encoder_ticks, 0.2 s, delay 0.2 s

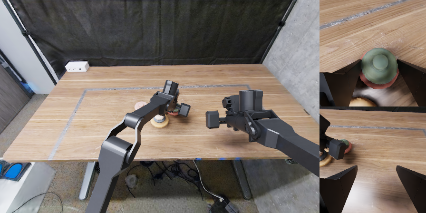R joints 4 83 54 -11 -1 0, 414 -220 142, 76 6 -64, 8 -100 -1, 75. L joints -27 142 116 -19 -1 0, 574 -40 34, 63 -31 -71, -45 -89 -1, 63. Camera 15 40 622, 69 -1 -72, -2 -100 -1
2090,2997,2661,1926,2039,2051,75,1739,3668,3365,1837,2041,2050,63

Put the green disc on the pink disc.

2090,2997,2662,1926,2039,2051,75,1742,3643,3368,1808,2026,2035,53
